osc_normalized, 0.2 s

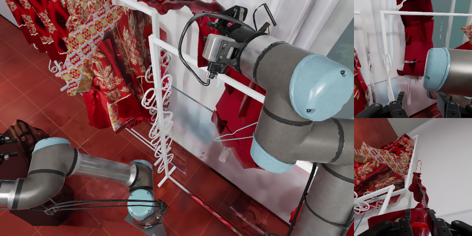R 308 147 2032, 60 72 -35, 50 1 87, 29. L -91 705 1598, 70 -60 -38, -65 -76 0, 54. Camera -127 -2 2360, 48 26 -83, 48 -88 0

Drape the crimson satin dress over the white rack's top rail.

[-0.070, 0.014, 0.017, 0.000, -0.004, 0.008, 0.99, 0.000, 0.000, 0.000, 0.000, 0.000, 0.000, -0.24]
